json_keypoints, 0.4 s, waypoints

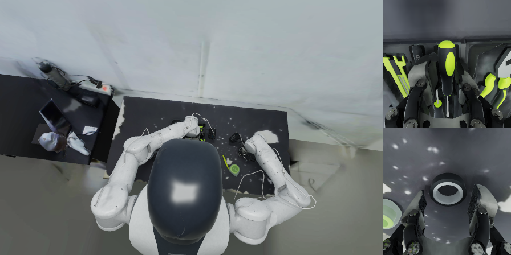R 364 -352 16, 4 4 -100, 71 -71 0, 69. L 416 -57 37, -1 -25 -97, -100 4 0, 24. Camera 67 -24 1252, 33 2 -94, 8 -100 1
{"right": {"points": [358.9, -356.3, 136.0, 332.5, -320.7, 16.0, 395.3, -383.2, 16.3]}, "left": {"points": [416.7, -27.0, 153.1, 393.9, -55.7, 36.8, 437.5, -57.5, 36.9]}}

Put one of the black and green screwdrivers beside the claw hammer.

{"right": {"points": [358.2, -356.6, 152.2, 331.6, -320.8, 32.2, 394.8, -383.7, 32.5]}, "left": {"points": [418.2, -26.9, 160.7, 403.2, -56.0, 44.4, 431.2, -57.2, 44.5]}}
